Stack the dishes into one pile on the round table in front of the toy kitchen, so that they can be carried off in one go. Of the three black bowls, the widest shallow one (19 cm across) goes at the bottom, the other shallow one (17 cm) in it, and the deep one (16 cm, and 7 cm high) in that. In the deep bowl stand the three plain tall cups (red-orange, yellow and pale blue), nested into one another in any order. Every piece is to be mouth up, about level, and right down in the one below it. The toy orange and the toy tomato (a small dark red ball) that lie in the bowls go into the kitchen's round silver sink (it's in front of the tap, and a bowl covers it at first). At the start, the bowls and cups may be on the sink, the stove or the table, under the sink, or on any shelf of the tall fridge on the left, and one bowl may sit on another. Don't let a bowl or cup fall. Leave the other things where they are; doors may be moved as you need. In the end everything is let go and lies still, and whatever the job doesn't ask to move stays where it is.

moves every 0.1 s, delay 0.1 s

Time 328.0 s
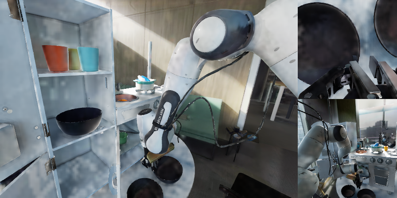C515 R512635393513599506414514451029e552478343

R532458455488505525500
R530468467491503520500
R524477478495501514500
R513484487497500509500
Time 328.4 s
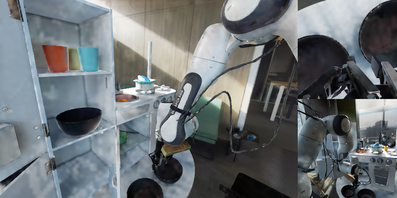C515 R521626383493600494411491455032e570467346

R504489491498500507500
R500491494499500506500
R500491496499500506500
R502491498499500505500
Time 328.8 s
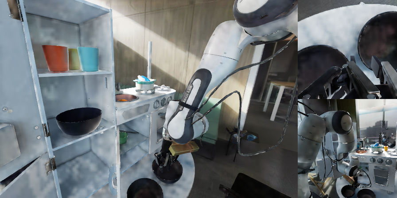C515 R523624379488599492411486457032e576464346

R501492501500499504500
R500493504501499503500
R497494505501499503500
R496495506
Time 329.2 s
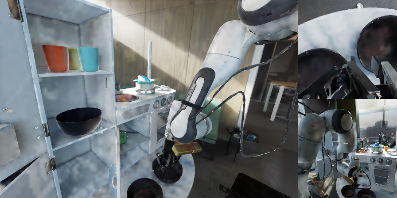C515 R525623377487599491411484457032e579464346

R495495506
R496495507
R497496506
R498497505
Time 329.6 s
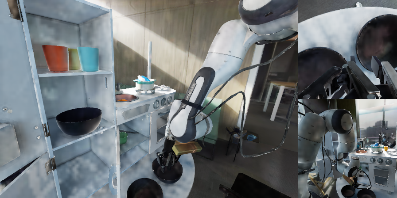C515 R524622378485599492412483456032e580463346

R498499503
R498500502
R498501501
hold
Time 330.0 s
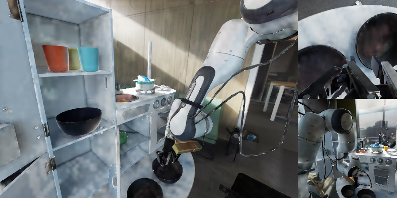C515 R524622379484598492412482456032e580464346

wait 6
R498510499
R497518498
R495533498
R493544498
R494540499
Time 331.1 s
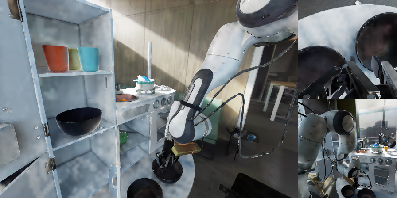C515 R523626378484598492412482456032e577467349

R493542499
R493543501
R493542501
R494541501
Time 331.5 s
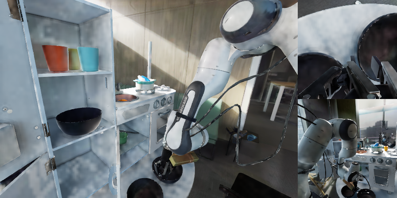C515 R521637377484598491412482456032e572475355

R495530501
R496527501
R497523501
R498520501
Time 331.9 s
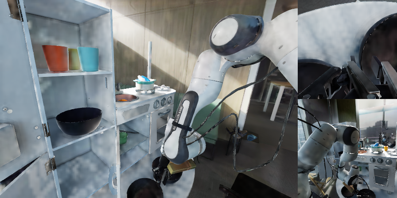C515 R520645377484598491412482456032e568482358

R499515501
R500510501
R500507501
R501505501
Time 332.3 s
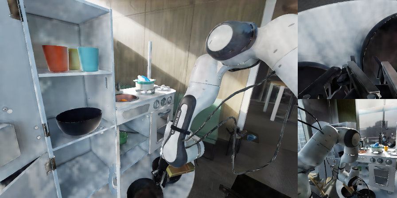C515 R519648377484598491412482456032e567485359

R501504501501500499468
R502504500501500499468
R501504500501501499472
R500503499500501500482
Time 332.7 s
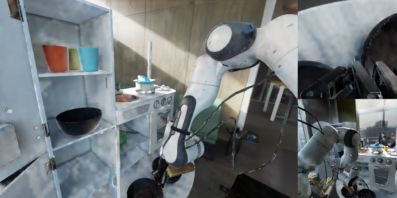C515 R520648377484598492412482455008e567485359

R500502499500501500492
R500501499500501500495
R500496499500500500495
R500491499500500500495
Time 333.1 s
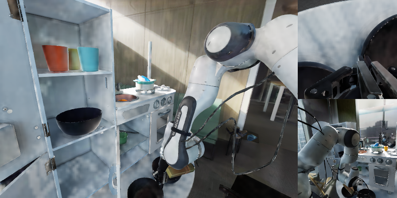C515 R520648377485599492412483456005e566485359

R500486499
R500482499
R500482499
R500482499
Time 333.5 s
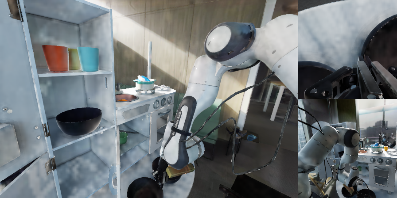C515 R519648378484599493412483456005e566485359

R501484497
R502486495
R503487495
R503487494
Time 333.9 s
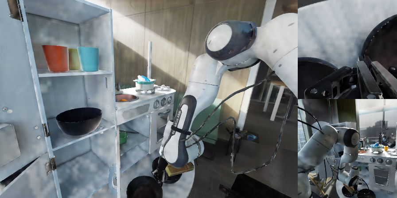C515 R519647378484598493412483456005e566484358

R503488495
R504490496
R504494498
R503498499
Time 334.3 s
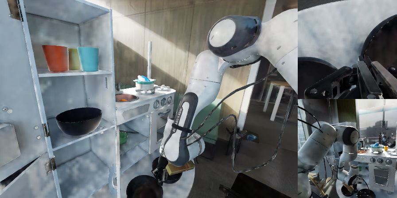C515 R519643377485599493412483456005e567481357

hold
R499502500
R498503501
R498503501
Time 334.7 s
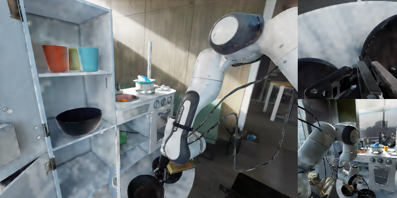C515 R520643377485599492412483456005e568480357

R498503501
R498503501
R498503501
R499503501
R499503502
R499503502
R499503502
R499502502
R499501501
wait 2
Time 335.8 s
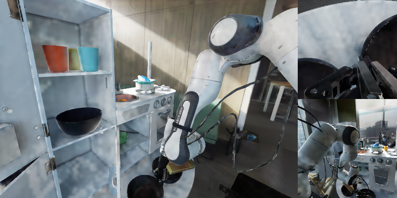C515 R520644377485598492412483456005e568481357

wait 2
R503489503
R506478506
R518467515500505500495
R530458523500511500495
R540458526500516499495
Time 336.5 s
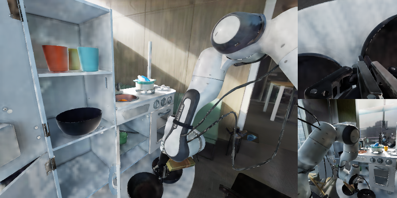C515 R521639382483598493410482460005e572478357

R544462525499519499495
R538470517499517499495
R535475515499518499495
R534478515499520499495
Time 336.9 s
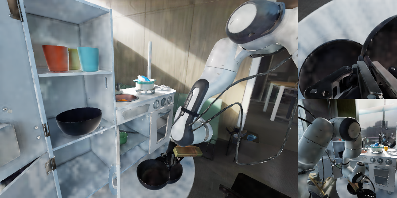C515 R533632392482598496405482475005e581472355

R529481513499518499495
R531483516499519499495
R534485519498521499495
R531487517498519500495
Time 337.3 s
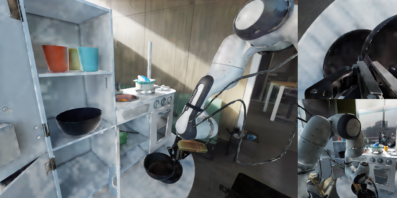C515 R542629399482598499402482493005e587470355

R531496518499519500495
R530505520499519500495
R522508517499516500495
R513519512500511500495
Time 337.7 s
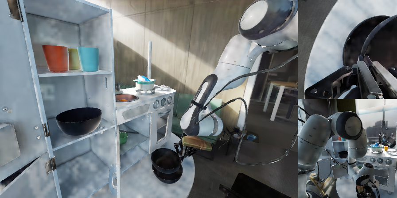C515 R551629404482598501402482509005e591470356

R505526507500507500495
R501529504500504500495
R499524504501503500495
R499521505501503500495
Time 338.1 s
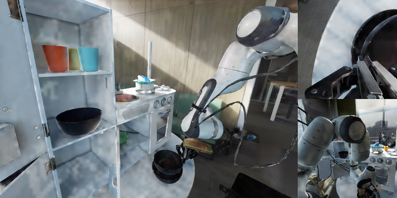C515 R553635405481598500403482513005e592475359

R499517505502502499495
R499515505
R500514505
R500512504
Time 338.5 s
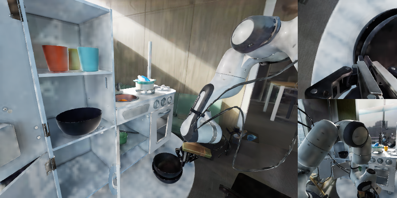C515 R553640405481598500403482513005e591479362

R500511504
R501511504
R501511504
R501509504
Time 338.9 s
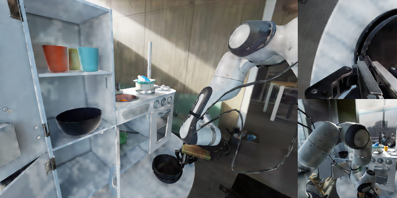C515 R552643405481598500403482514005e590481364

R501506504
R501503504
R501502504
R501501503
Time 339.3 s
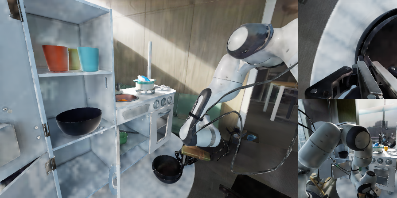C515 R553644405482598501403482514005e590482364

R500501502
hold
R500500500500501500514
R500500500500501500512
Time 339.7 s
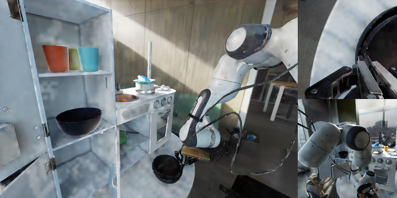C515 R552644406482598502403482514006e589483364

R501499500500501500511
hold
hold
hold
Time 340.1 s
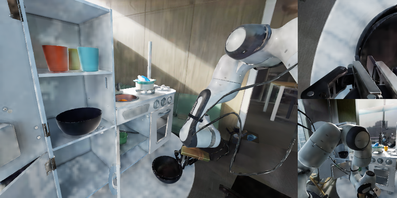C515 R552644406482598503403482515018e589482364

hold
R502489499
R504479498
R504459496499503500500
R504440491498506499500
R491427479497512500500
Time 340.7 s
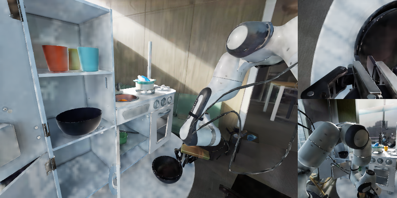C515 R553639408482598505403482517018e589477361

R479420469496516500500
R482438469496512499500
R474443464496513500500
R467445461495516501500
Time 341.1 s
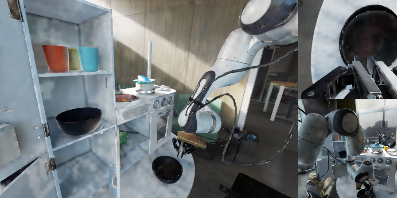C515 R546620404482598506406481530018e587464349

R457444458495519504506
R451441457495519505506
R449440456494519507508
R450441457494519508500
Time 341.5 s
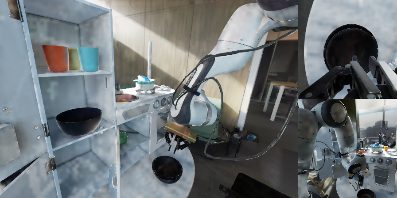C515 R529606394477597506415477548025e583455335

R451442458493519510506
R451444460493518511500
R451445461492517513506
R451445463491517514500
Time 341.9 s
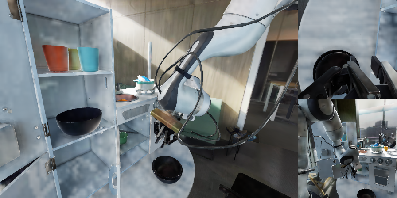C515 R511590384466594506430471565031e582448321

R449445464490516517506
R444443466489515519500
R441441467488513521500
R439441468488511522500
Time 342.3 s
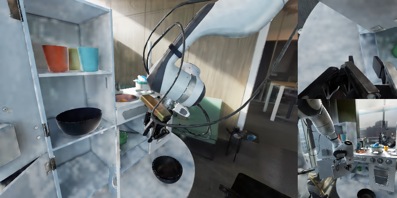C515 R495576374452587504448468579037e581445308

R440441469487510523500
R441442470486509524500
R442443472485508524500
R443443474485507524500
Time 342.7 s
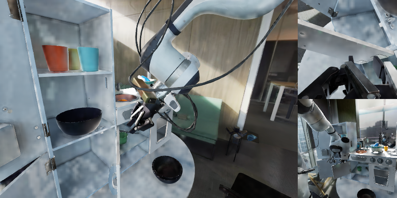C515 R478560366434575499466471589037e582444300

R445445477485505524500
R447446479485505524500
R455455483487503521500
R461463487489502519500
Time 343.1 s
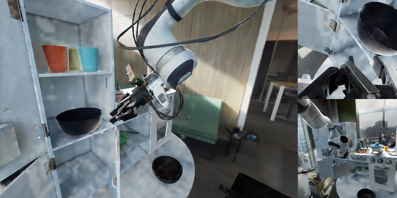C515 R463546359420559494478479595037e583444298

R474475492493501513500
R484485497496500509500
R490491499498499506500
R492494500499499505500
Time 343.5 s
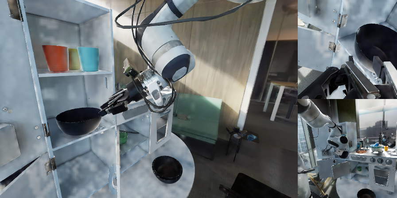C515 R458542357415552492480483597037e583444298

R493495499500499504500
R493495499500499504500
R494496499500499503500
R496497500
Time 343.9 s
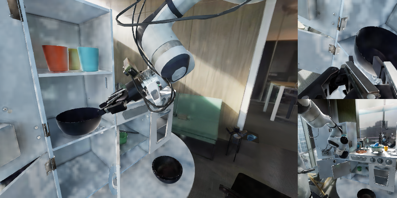C515 R457541357414550491480483597037e583444298

R498499500
hold
hold
hold
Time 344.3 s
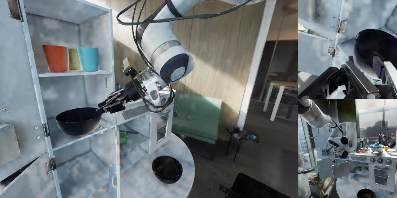C515 R456540357413549491480483597037e582444299

hold
R493504499
R486508497
R474516496
R465524496
